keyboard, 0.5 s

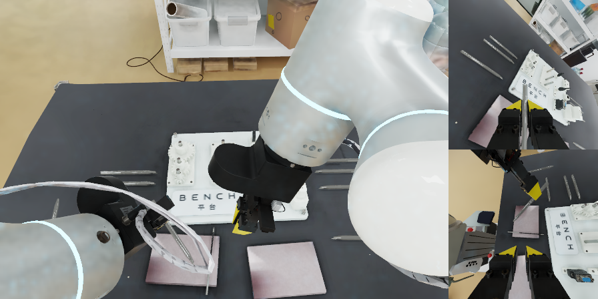R 23 460 241, -34 93 -14, -2 15 99, 13. L -112 485 265, 23 77 60, 78 -51 36, 8. Camera 592, -1 75 66, 100 1 0

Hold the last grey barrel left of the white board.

R> a32 f41 s24 i12 q53 l8 L> a106 f32 w10 k26 q39 l3 x8
